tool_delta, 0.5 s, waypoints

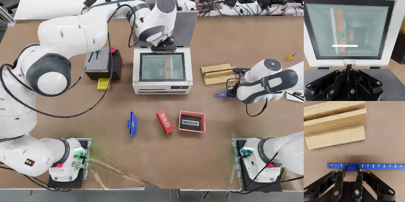R 480 914 352, -2 100 1, 100 2 -3, 36. L 40 752 590, 0 97 23, -100 0 0, 1. Camera 938, -2 95 32, 100 2 0

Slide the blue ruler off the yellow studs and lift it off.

R504498508499499499464 L501502500500500500499
